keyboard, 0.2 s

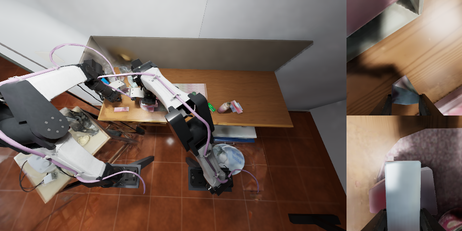R -143 512 251, -24 97 0, -1 0 100, 27. L -344 540 284, 8 99 6, 80 -3 -60, 23. Camera 579, 0 95 31, 100 0 0

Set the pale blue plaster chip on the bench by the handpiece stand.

R> f6 s1 x4 L> f4 x5
